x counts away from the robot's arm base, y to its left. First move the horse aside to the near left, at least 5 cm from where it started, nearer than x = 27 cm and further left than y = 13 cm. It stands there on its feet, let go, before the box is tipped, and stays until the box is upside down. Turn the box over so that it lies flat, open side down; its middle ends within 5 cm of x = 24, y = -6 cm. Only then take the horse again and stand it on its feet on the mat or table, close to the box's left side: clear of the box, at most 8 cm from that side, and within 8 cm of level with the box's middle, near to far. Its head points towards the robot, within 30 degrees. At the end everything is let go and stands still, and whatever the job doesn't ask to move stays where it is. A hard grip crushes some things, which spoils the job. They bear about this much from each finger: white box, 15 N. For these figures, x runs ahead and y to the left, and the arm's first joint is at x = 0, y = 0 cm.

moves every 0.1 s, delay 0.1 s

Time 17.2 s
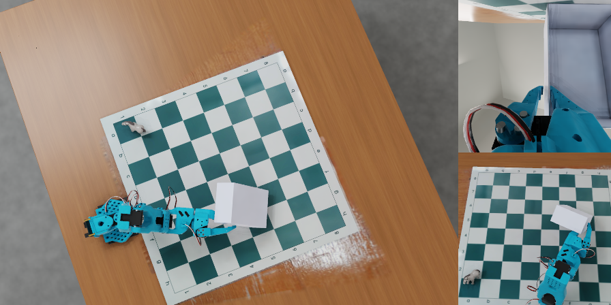C581 R499849255600499492508502600008

R485510504500499503506
R480517506501498510506
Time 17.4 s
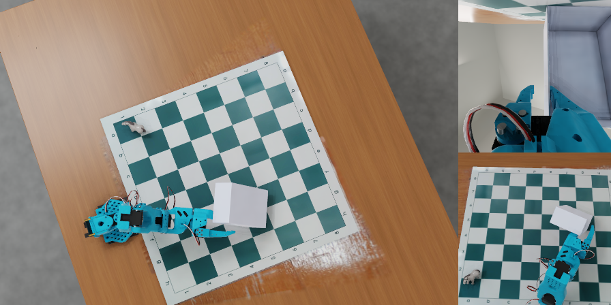C581 R497850255600501493507502600017

R480521507501498516500
R480520505501498520500
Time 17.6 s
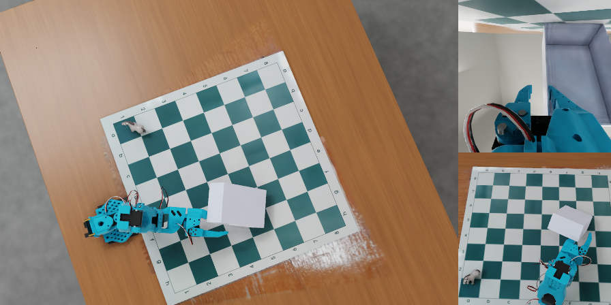C581 R492855256599513493507502600020

R480520504501498522500
R480520504501498522500
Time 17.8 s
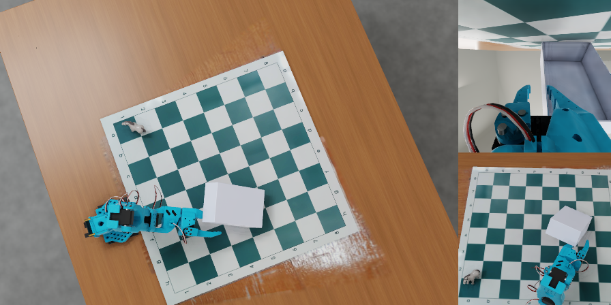C581 R489859256597525494506501600020

R479521504502498523500
R480521503502499523500
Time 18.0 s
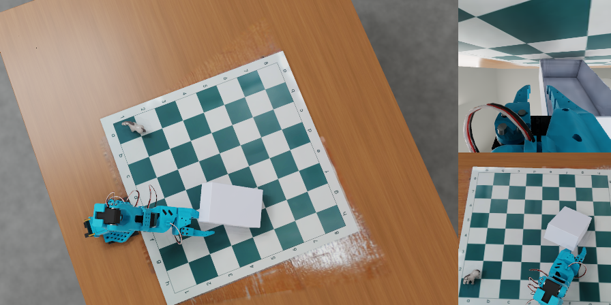C581 R484864257589546495505501600020

R481520503501498521500
R481517503501499519500
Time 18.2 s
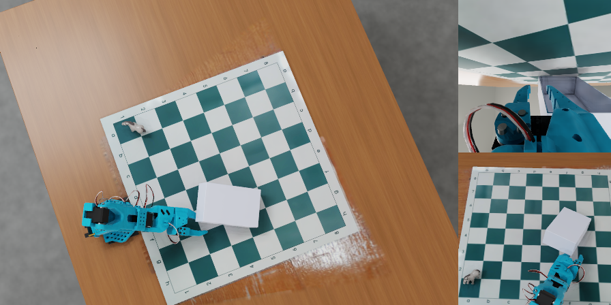C581 R481868257582557496505501600020

R481514503501499517500
R479508503501499517500
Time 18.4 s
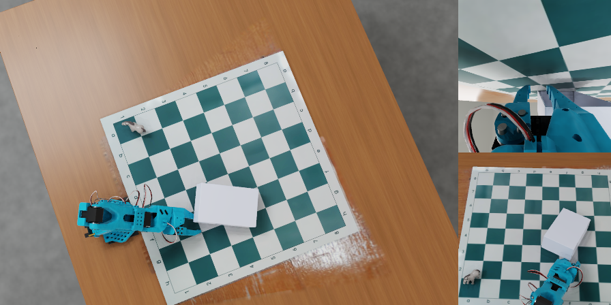C581 R476872257571570497504500600020

R477503503501498517500
R488499502500499508500
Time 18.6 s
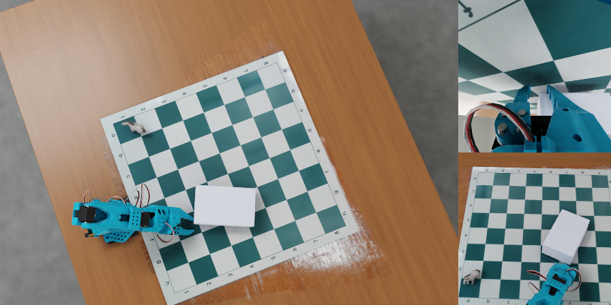C581 R470873258560580498504499600020

R498498501
hold
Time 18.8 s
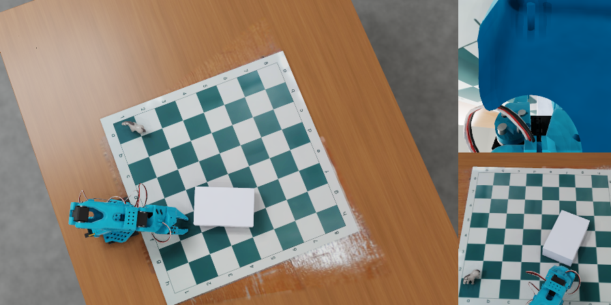C581 R470873258559581498504499600020

hold
hold
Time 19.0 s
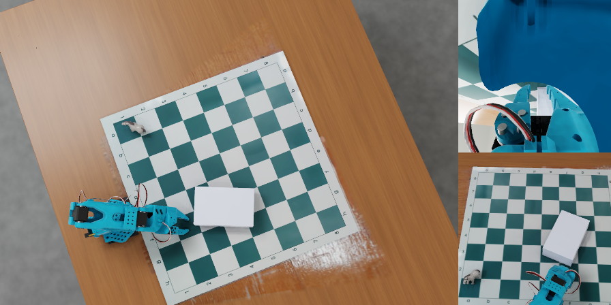C581 R470873258560580498504499600020

hold
R498487504499495502500
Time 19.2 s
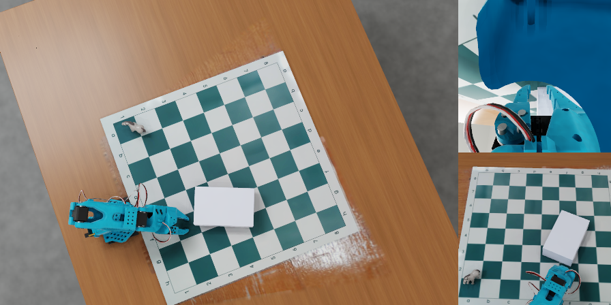C581 R470873258560580498504499600020

R495475507498492505500
R495468518494478504500
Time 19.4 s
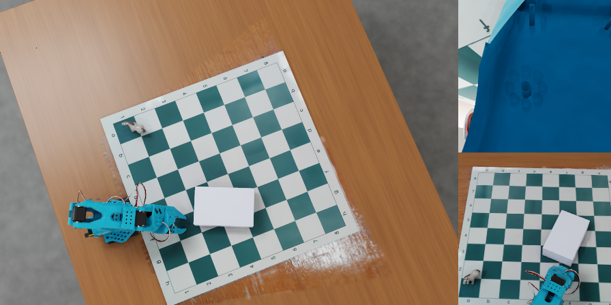C581 R468870259555583500501499600020

R493471527490466504500
R493478532489460501507
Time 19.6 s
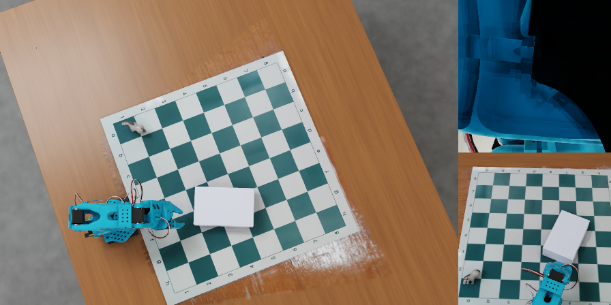C581 R467864263551586506481504598020

R493486533489458500507
R492492533488458499509
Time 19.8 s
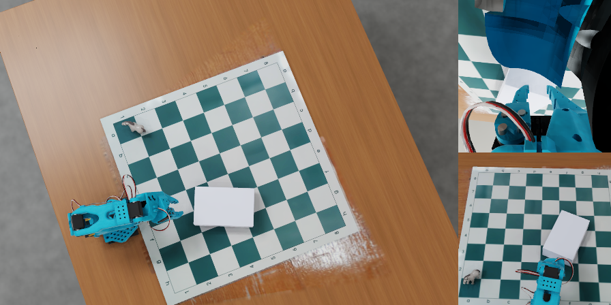C581 R465859272548586516447514583025

R490496532488458499505
R486498530488458498506
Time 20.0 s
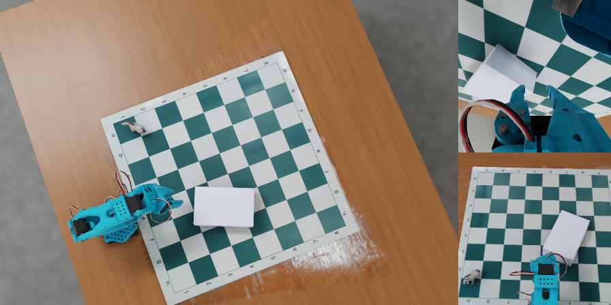C581 R464858277544587522429519568028

R484498529488458498500
R481499526489458497500
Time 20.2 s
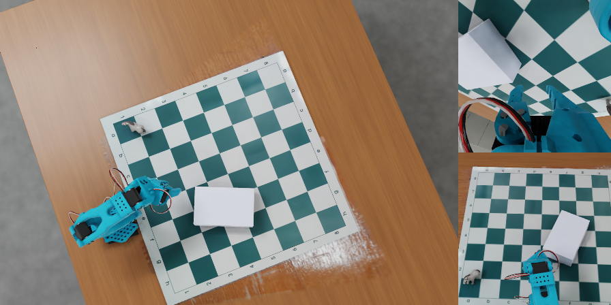C581 R461858283538588527412525541031

R478499525489458496500
R476500524489458496500
